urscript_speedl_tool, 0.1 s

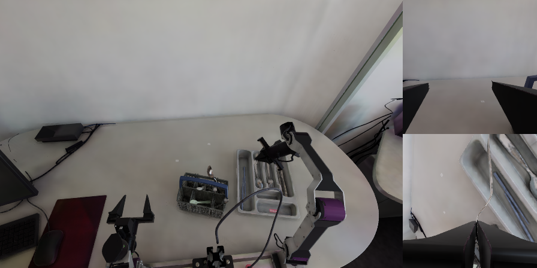R 251 710 466, -55 81 20, 56 54 -62, 3. L -269 683 271, -3 -3 100, 100 2 3, 87. Camera 906, -1 75 66, 100 2 0

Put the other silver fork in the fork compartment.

speedl(in_tool([0.045, 0.103, 0.004, -0.29, 0.33, -0.55]), a=5) # right
rq_move(255) # right
speedl(in_tool([0.000, 0.000, 0.000, 0.00, 0.00, 0.00]), a=5) # left
rq_move(0) # left
